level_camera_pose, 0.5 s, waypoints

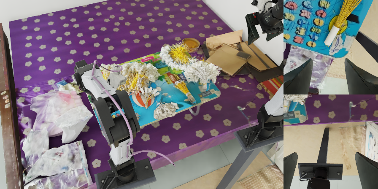R 482 675 836, -15 90 41, 95 2 31, 87. L -146 853 615, 35 89 29, 70 -5 -71, 47. Camera 977, 0 78 63, 100 0 0
R621669459485590541595502531087 L463713404535589529570495429047

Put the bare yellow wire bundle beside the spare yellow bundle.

L470728405548587513527499404046
